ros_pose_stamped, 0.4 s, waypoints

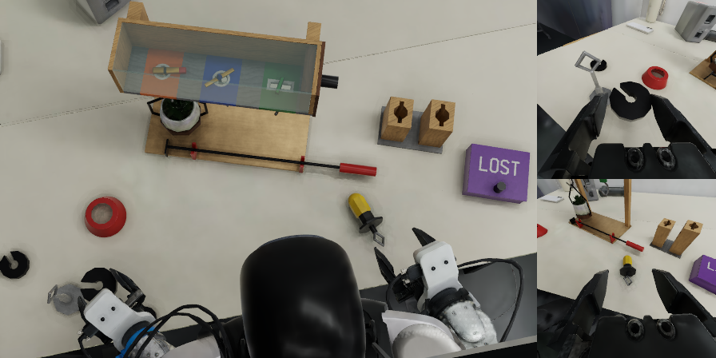R 135 -172 107, 84 28 -47, 31 -95 -1, 59. L 149 277 65, 74 52 -43, 59 -81 3, 56. Camera -5 42 1085, 27 -4 -96, -16 -99 0
right_pose: {position: {x: 0.1351, y: -0.1724, z: 0.1072}, orientation: {x: -0.847, y: -0.131, z: -0.508, w: 0.087}}
right_gripper: {position: 0.0589}
left_pose: {position: {x: 0.1488, y: 0.2767, z: 0.0648}, orientation: {x: -0.802, y: -0.268, z: -0.511, w: 0.155}}
left_gripper: {position: 0.0556}

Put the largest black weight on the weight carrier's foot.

right_pose: {position: {x: 0.1351, y: -0.1724, z: 0.1071}, orientation: {x: -0.846, y: -0.131, z: -0.509, w: 0.087}}
right_gripper: {position: 0.0597}
left_pose: {position: {x: 0.1400, y: 0.2908, z: 0.0644}, orientation: {x: -0.795, y: -0.288, z: -0.505, w: 0.174}}
left_gripper: {position: 0.0149}
